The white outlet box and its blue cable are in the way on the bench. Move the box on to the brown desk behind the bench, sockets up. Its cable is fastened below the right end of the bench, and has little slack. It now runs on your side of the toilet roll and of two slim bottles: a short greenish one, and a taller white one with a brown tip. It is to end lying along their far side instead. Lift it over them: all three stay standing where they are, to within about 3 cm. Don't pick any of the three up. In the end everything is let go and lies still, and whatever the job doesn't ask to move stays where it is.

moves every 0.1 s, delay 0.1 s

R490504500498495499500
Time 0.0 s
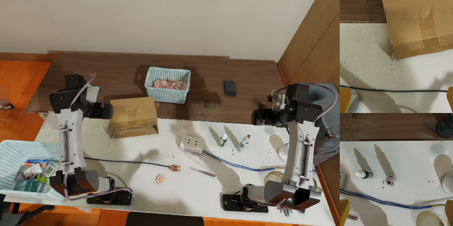C555 R601672361504589546600499493094 L424672370503589545600499494094

R480509501496490498500
R469515501495483497500
R465517501494480496500
R476511500496485497500
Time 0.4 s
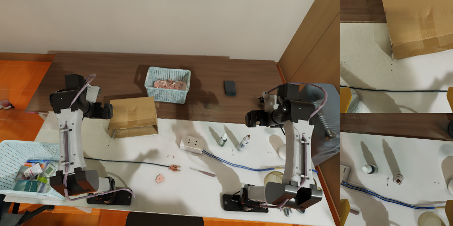C555 R592676361498591541600498509094 L424672370503589545600499494094

R476511501497485497500
R471516502496482497500
R477514502497485497500
R476515504498484498500
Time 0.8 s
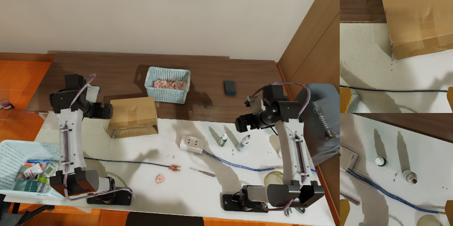C555 R584680360494593537597497524094 L424672370503589545600499494094

R472518505497481498500
R477515504497485498500
R475517504498483499500
R471520505498481499500
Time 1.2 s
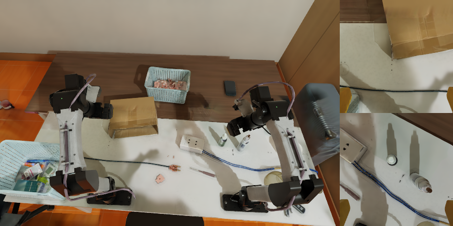C555 R577685361491594532592495540094 L424672370503589545600499494094

R476516503498484500500
R474519504498483501500
R471522505499480501500
R475518503498483501500
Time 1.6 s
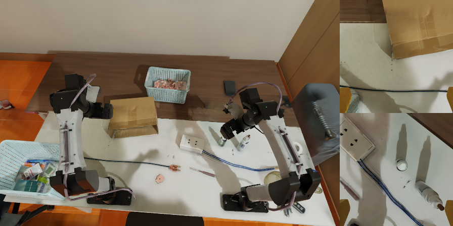C555 R568692362486595529582495557094 L424672370503589545600499494094

R474521502497481502500
R471523504499479503500
R475520502499482503500
R474524501498481503500
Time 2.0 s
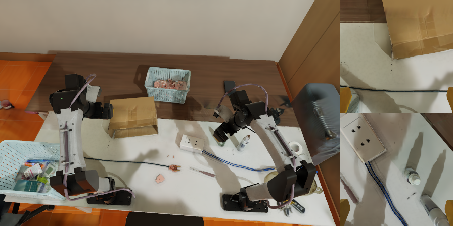C555 R561699363481596523570497571094 L424672370503589545600499494094

R471526503499479503500
R475523502498482503500
R475526501498481503500
R475526503500480504500
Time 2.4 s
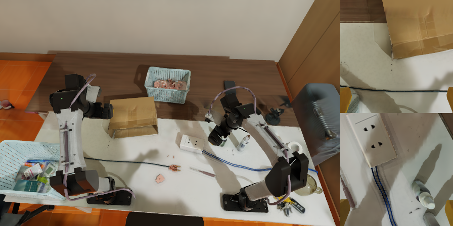C555 R554706364476595518557498582094 L424672370503589545600499494094

R476524501500482504500
R479523499499483504500
R480519500500485504500
R481518501499486504500
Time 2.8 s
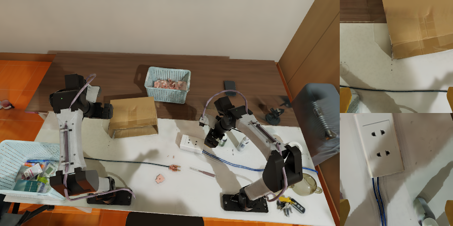C555 R549713365472595515544499590094 L424672370503589545600499494094

R484516500499487503500
R486513499499489503500
R488510499500491503500
R488509499500492504500
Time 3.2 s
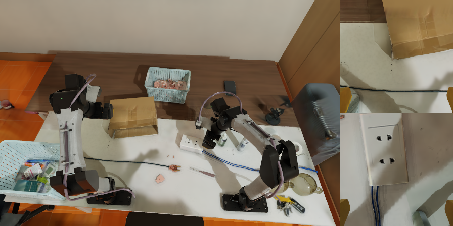C555 R546718365470595512535500594094 L424672370503589545600499494094

R489509499500493504500
R489510499499493503500
R488510499499493503500
R489508499499494503500
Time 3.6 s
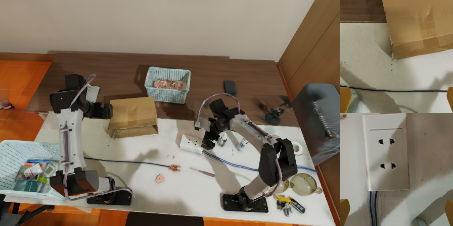C555 R544721366468594510529499596094 L424672370503589545600499494094

R492505498499495503500
R493503498499496503500
R494503498499497502500
R494503498499498502500
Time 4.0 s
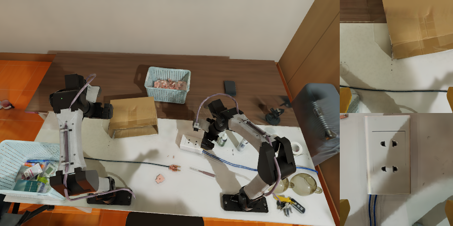C555 R543722366467594509527500596094 L424672370503589545600499494094

R494502499
R495502499
R497501499
hold
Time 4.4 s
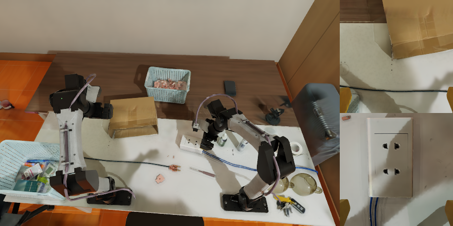C555 R542722366466594508525501597094 L424672370503589545600499494094

hold
hold
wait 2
R492509500
R484519501
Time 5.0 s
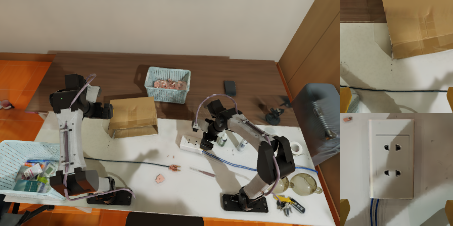C555 R541722366465593508525501597094 L424672370503589545600499494094

R479529500
R482532499497503499500
R489525499498504498500
R494521500498504498500
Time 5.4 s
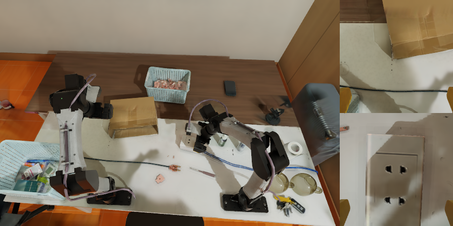C555 R533732365463593508522501598094 L424672370503589545600499494094

R496518503499504498500
R497518503499504498500
R499516502499503497500
R500512501499503498500
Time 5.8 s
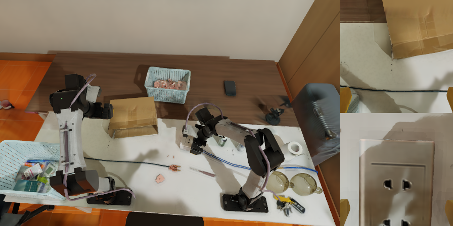C555 R530738366463593507523501597094 L424672370503589545600499494094

R501509502500503498500
R501509502500503498500
R500510502500503498500
R500511502499503498500
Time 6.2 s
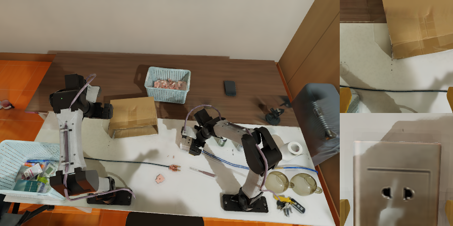C555 R529740366463593508523501597094 L424672370503589545600499494094

R501511502499503498500
R502507502500503498500
R502504501500502498460
R502502501500502498460
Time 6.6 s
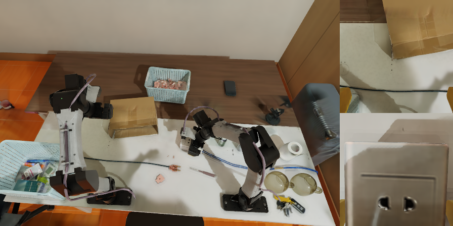C555 R529742366463593508523501597073 L424672370503589545600499494094

R503502502500502498460
R503502502500502498460
R503502502500502498460
R503502502500502498460
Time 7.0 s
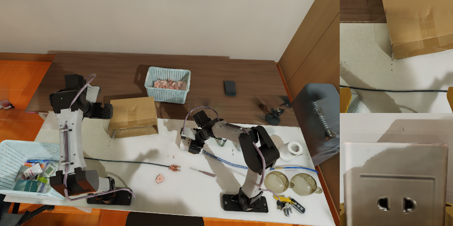C555 R529742366463593508523501597068 L424673370503589545600499494094

R503502502
R502501502
R502501501
R502501501
R502501501
R502501502
R502501502
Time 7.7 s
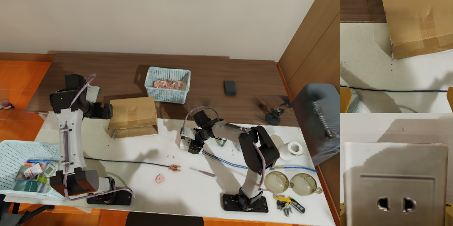C555 R529742366464593508524501597068 L424673370503589545600499494094

R502501501
R502501501
R502501501
R502501501
R502501501
hold
R501494501502500500490
R501486502504501500490
R502474503506501500490
R503462504509502501490
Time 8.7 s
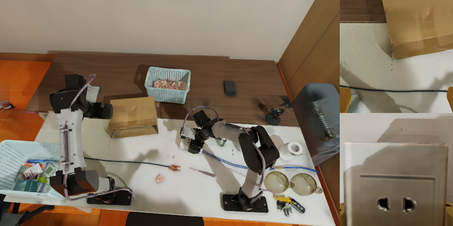C555 R529742366465593508525501597068 L424673370503589545600499494094

R504442499512502502490
R501425494513502505490
R500412488515501507490
R499409488517502508490
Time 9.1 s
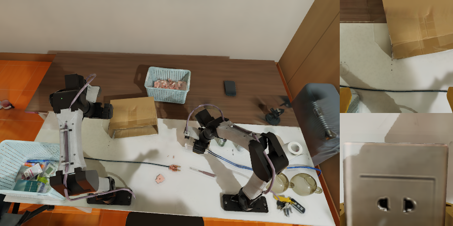C555 R537729362475596514530494595068 L424673370503589545600499494094

R502410487518502507490
R505411486518502505490
R508413485518502504490
R510414485519503503490
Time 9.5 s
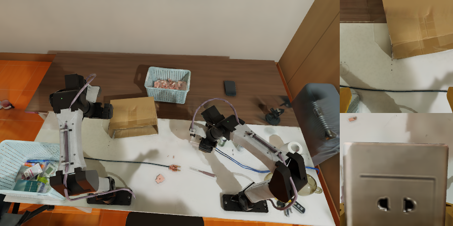C555 R542707356480594527533481593068 L424673370503589545600499494094

R509423486517502504490
R508432488516502505490
R503452492512501506490
R498468495509499507490
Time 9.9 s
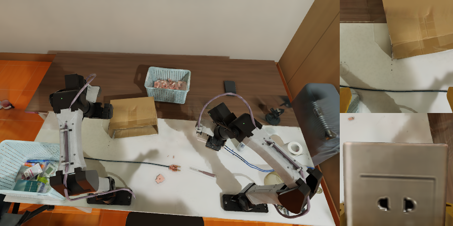C555 R546690352485591539535468588068 L424673370503589545600499494094

R495478496506498507490
R494480496505497508490
R493480495505497508490
R493480495504497508490
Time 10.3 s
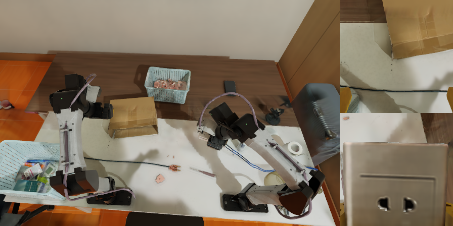C555 R547689352485590541536467587068 L424673370503589545600499494094

R493482495504497508490
R494488496502497506490
R495495498501498504490
R496499500
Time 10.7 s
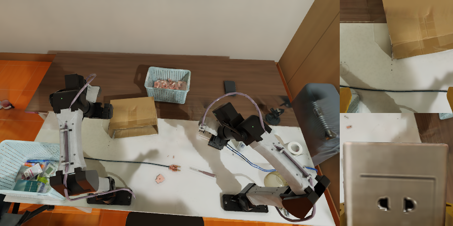C555 R546684351480588543536466587068 L424673370503589545600499494094

R498500500
hold
hold
hold
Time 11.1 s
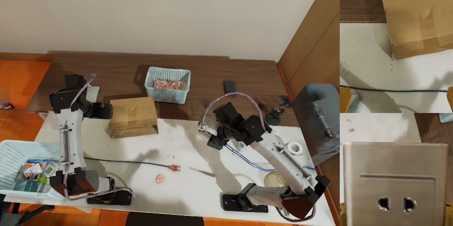C555 R545684351478587543536466587068 L424673370503589545600499494094

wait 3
R500502500
R509491498502501498490
R518479496505503497490
R530461493510505497490
R538447494516507497490
R546442495518509496490
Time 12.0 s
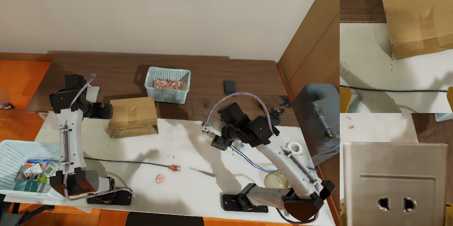C555 R551675348479584550537460584068 L424673370503589545600499494094

R551444497518510495490
R554448499517511494490
R555452499516511494490
R556454499515511495490
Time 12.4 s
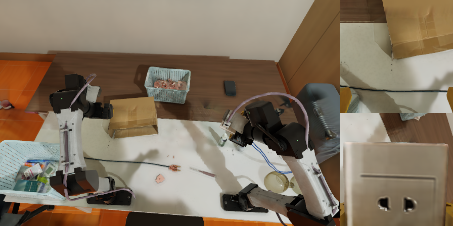C555 R568656347487573567546444569068 L424673370503589545600499494094

R556457499514510495490
R554461499512508496490
R550463499512505497490
R539471502509500498490
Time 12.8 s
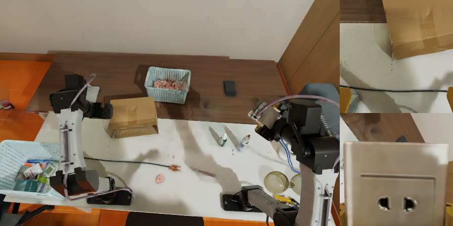C555 R588642346504560580557433548068 L424673370503589545600499494094

R528478506507495499490
R524483510505493500490
R513489510504492501490
R516488510505493500490
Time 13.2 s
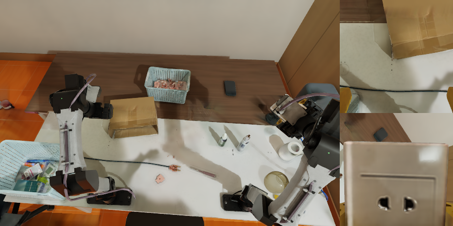C555 R603634346512553584559428537068 L424673370503589545600499494094

R522486508506497500490
R532484507506500500490
R523491508504498502490
R525493508503499502490
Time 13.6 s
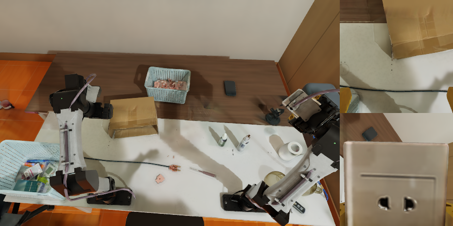C555 R612630347515548586558425532068 L424673370503589545600499494094

R529492507504500501490
R537490507504503500490
R527493506503501501490
R529493506503502501490
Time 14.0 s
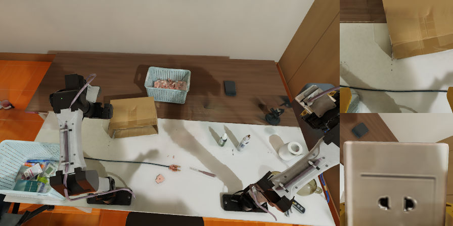C555 R623628350519547586560425528068 L424673370503589545600499494094

R533491506504503500490
R540491507505504499490
R531496506503503501490
R531497505503503502490
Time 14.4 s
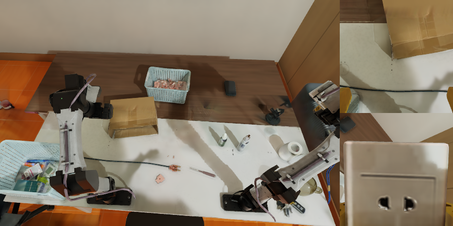C555 R635625352525543587559422522068 L424673370503589545600499494094

R531494504504503501490
R533493504504504501490
R529497504504503503490
R522498503503503503490
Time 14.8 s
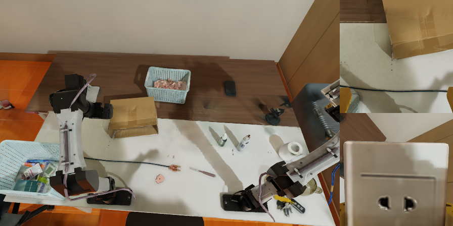C555 R645623353529540587558420517068 L424673370503589545600499494094

R517498502503502503490
R516497502503502502490
R516497502503502502490
R515499502502502503490
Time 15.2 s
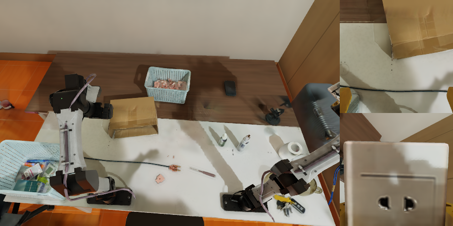C555 R649622354531538587558420515068 L424673370503589545600499494094

R515500501502502503490
R515500501502502503490
R515500501502502503490
R513500501502502503490
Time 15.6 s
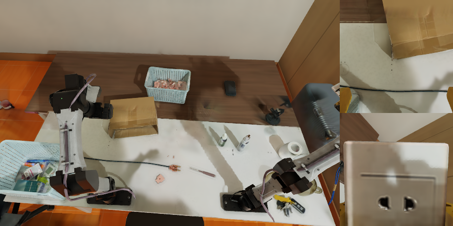C555 R651622355532538587558420513068 L424673370503589545600499494094

R511501500502501503490
R508501500502501503490
R507501500502501503490
R506501500501500503490
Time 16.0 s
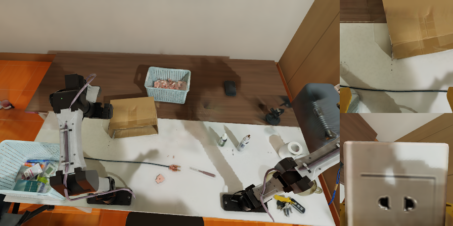C555 R653621355533537587558420512068 L424673370503589545600499494094

R505502500501500503490
R504503500
R502503500
R501502501
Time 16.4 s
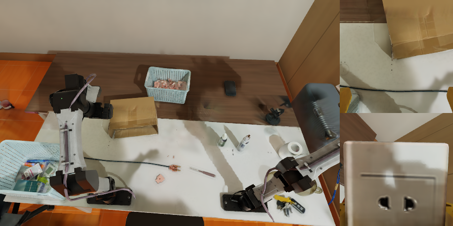C555 R654621355533536587559420511068 L424673370503589545600499494094

R501503501
R502503501
R502503501
hold
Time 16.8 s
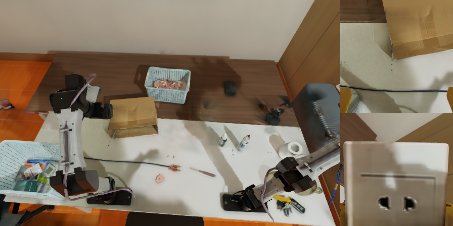C555 R654621355532536587560421511068 L424673370503589545600499494094

hold
hold
hold
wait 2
R502504512
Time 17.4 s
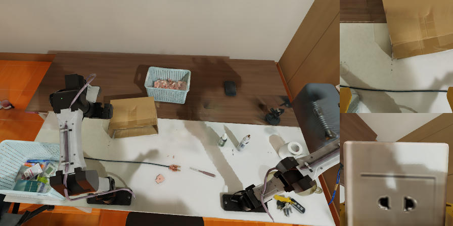C555 R654622355532537587560421511068 L424673370503589545600499494094

R504507525500500501490
R503512534500501503490
R503512538500502503490
R505514535500504504490
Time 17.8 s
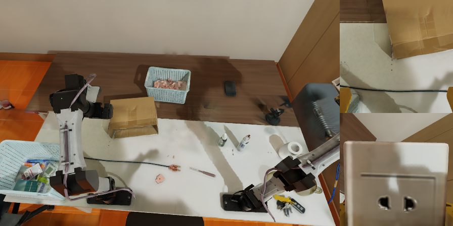C555 R656624364530535589559420512068 L424673370503589545600499494094

R506514534500505504490
R507516535499505504490
R507516536499504504490
R507518537499504504490
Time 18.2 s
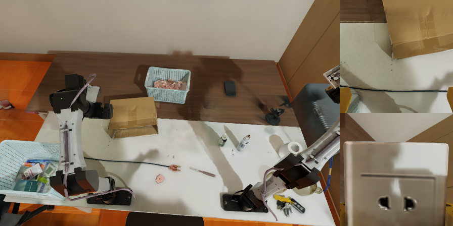C555 R656628377529535589561422511068 L424673370503589545600499494094

R506518537499504503490
R504518536499504503490
R503518535499504503490
R503519535499504503490
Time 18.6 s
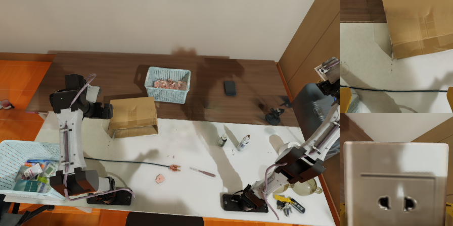C555 R657635392528536589564424511068 L424673370503589545600499494094

R502519535499504502490
R501521535498503502490
R500523535498503502490
R500521534499503502490
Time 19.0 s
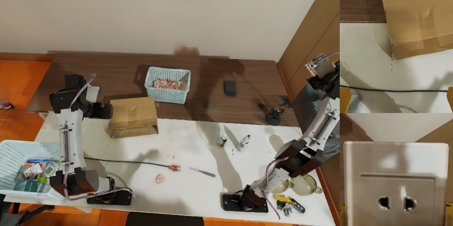C555 R656642405526538588566426512068 L424673370503589545600499494094

R499519532499503501490
R498518528498503501490
R499515524499503501490
R500509519
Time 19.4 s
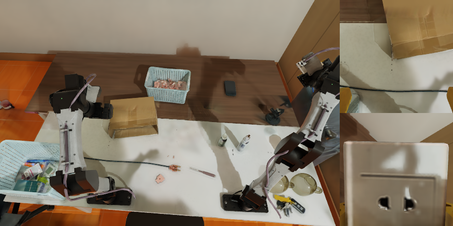C555 R655650414525541588568428514068 L424673370503589545600499494094

R500500512501503499490
R498498509
R498498510
R499497510
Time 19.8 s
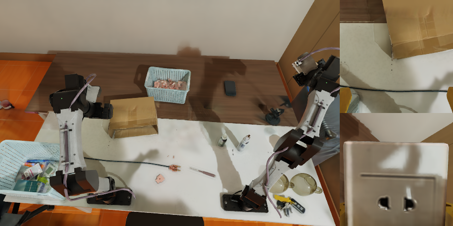C555 R655654419525542587569429515068 L424673370503589545600499494094

R499495509
R499493508502502498490
R498492508
R498493509
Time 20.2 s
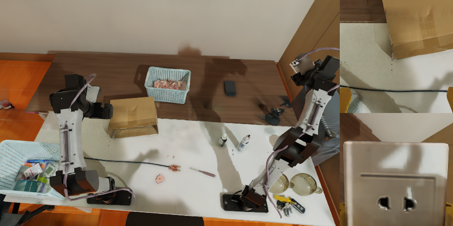C555 R655658422525544586570430515068 L424673370503589545600499494094

R499489507502501498490
R499485504503501497490
R499483501503502497490
R498483500503502497490
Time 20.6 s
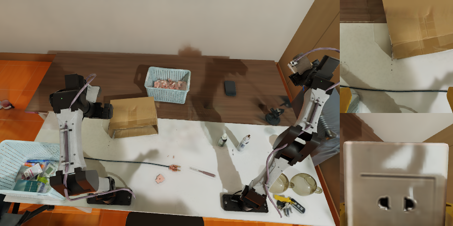C555 R655659424525544586570430516068 L424673370503589545600499494094

R498483500503502497490
R498483500503501497490
R498484500503501498490
R499489499
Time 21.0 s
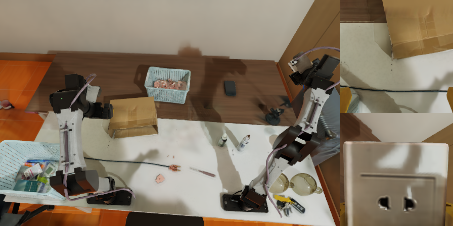C555 R654657424526543587569429514068 L424673370503589545600499494094

R500495499
hold
R499498499
hold
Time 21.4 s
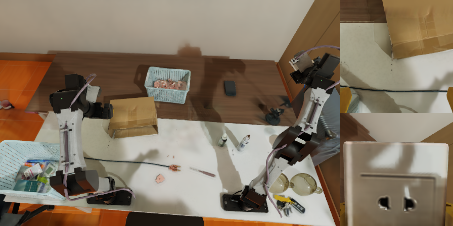C555 R654655424527541587569428513068 L424673370503589545600499494094

hold
hold
R487505498496498500490
R474511498492495501490
R463514497490493501490
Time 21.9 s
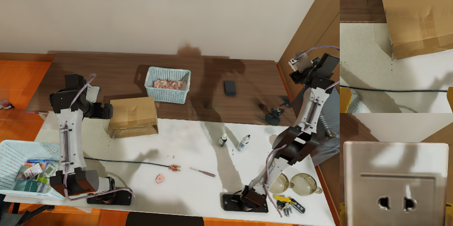C555 R651658424525546585570431517068 L424673370503589545600499494094

R458511496490492500490
R459509494491492500490
R460510492491492500490
R460513492490492500490
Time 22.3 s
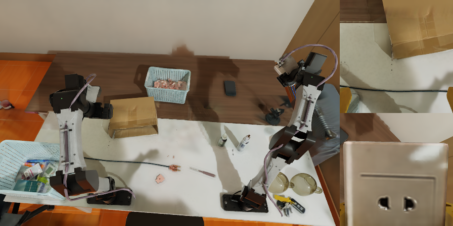C555 R637663424515557581570436532068 L424673370503589545600499494094

R460517492489491500490
R473512493493494500490
R474513494494494500490
R471516492492493501490
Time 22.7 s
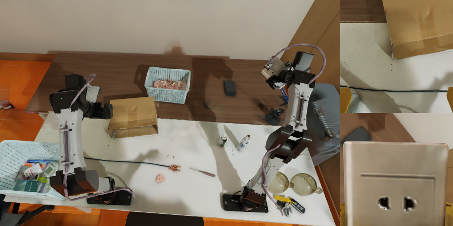C555 R627668423509564577568440542068 L424673370503589545600499494094

R463519492490492501490
R471513494493493501490
R472515495494493501490
R471521495492493501490
